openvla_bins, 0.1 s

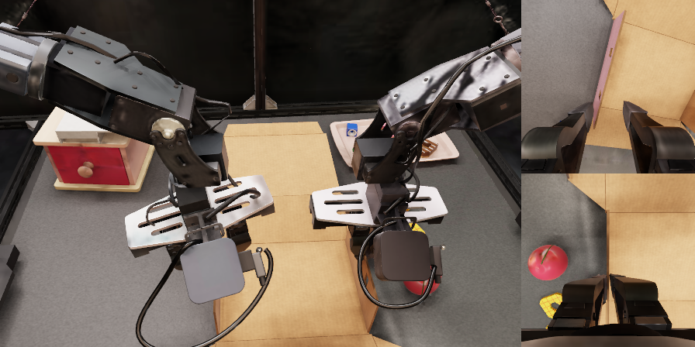R 135 105 560, 0 73 68, -100 4 -4, 3. L -53 104 507, 11 71 69, 95 -29 14, 31. Camera 530, 0 -73 -69

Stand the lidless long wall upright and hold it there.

128 128 128 128 128 128 0 129 132 124 129 124 115 130
